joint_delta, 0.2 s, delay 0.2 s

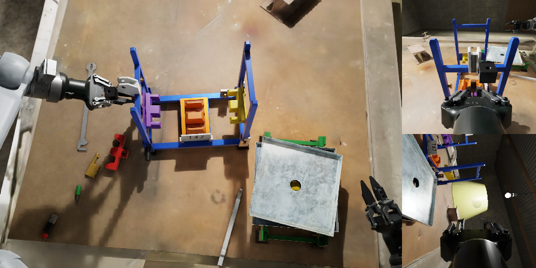R joints -141 27 57 117 -37 10 38, 376 -330 234, 91 41 0, 4 -10 99, 41. L joints -21 -31 87 -56 -73 -17 74, 558 277 214, 12 -85 -51, -99 -14 0, 13. Camera 156 56 1149, 32 3 -95, 8 -100 0

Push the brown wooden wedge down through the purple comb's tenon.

R500500500500500500500501 L513496500504492495494487
